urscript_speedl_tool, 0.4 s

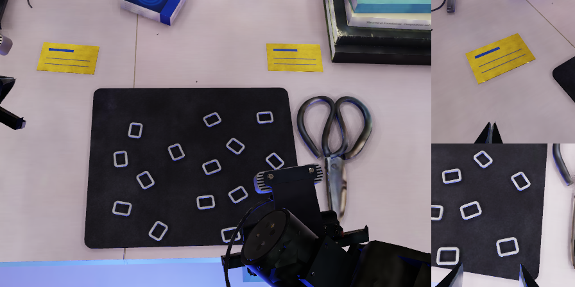R 112 636 215, -11 76 64, 98 -2 19, 41. L -257 631 412, 38 63 68, 87 1 -49, 0. Camera 703, 4 89 46, 100 -5 0

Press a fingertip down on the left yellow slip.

speedl(in_tool([-0.013, -0.074, 0.019, 0.04, -0.18, -0.06]), a=5) # right
rq_move(138) # right
speedl(in_tool([0.049, -0.032, 0.123, -0.15, -0.13, 0.07]), a=5) # left
rq_move(255) # left
